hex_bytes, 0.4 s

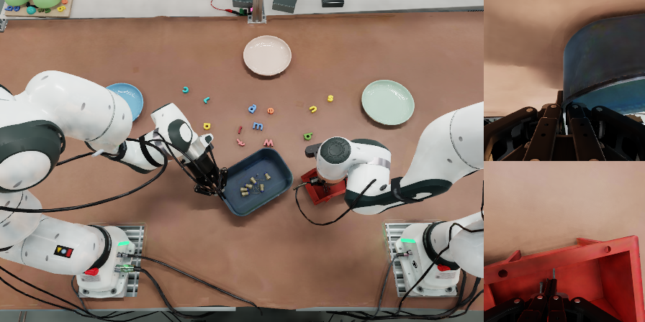R 285 1003 265, 21 98 4, 96 -21 17, 1. L -85 975 212, 46 66 -59, 85 -14 50, 5. Camera 1034, -2 94 33, 100 2 0

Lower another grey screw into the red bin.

7FB7FB7F68017F97FFFFF800800800800800800FFC
